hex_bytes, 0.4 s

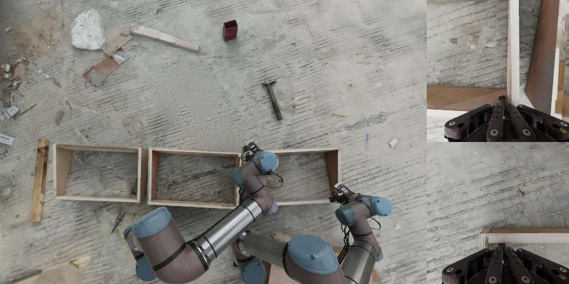R 686 1069 -130, 0 100 0, -100 0 -4, 0. L 233 1001 101, 6 98 17, -100 7 -5, 0. Camera 1120, 0 98 18, 100 0 0

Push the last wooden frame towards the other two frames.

90E88D7F97FD7F3851FF885183C7EE83B808863FFF
